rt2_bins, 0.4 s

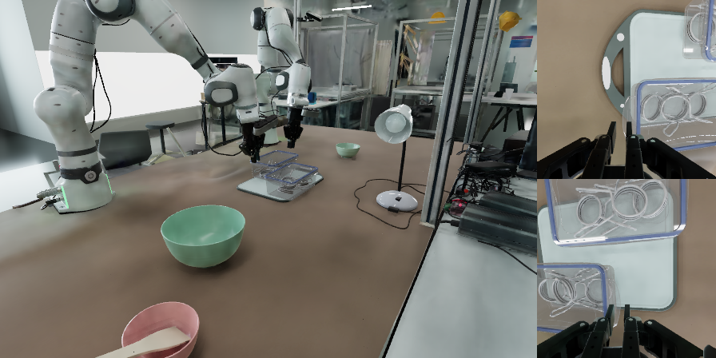R 356 -46 108, 0 20 -98, -2 -98 -20, 17. L 361 211 107, -1 -21 -98, -1 -98 21, 16. Camera 1078 -961 465, -55 76 -36, 81 58 -1

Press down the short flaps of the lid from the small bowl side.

0 128 127 119 128 128 128 205 129 128 119 128 128 128 205
